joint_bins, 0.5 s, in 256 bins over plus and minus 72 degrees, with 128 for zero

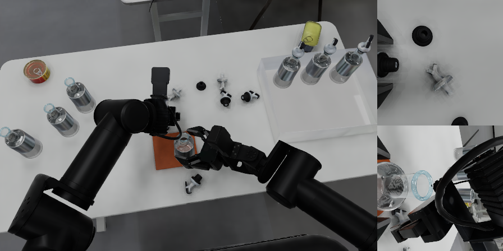R joints -9 -33 45 -102 -21 19 16, 418 14 83, 47 77 -42, 85 -52 0, 76. L joints -44 13 -50 -62 78 55 45, 539 56 22, 38 -8 -92, -18 -98 0, 53. Camera 161 39 879, 37 -6 -93, -15 -99 0

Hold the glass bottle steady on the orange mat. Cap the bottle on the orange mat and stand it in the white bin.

128 128 128 128 128 128 128 86 128 128 128 128 128 128 128 31
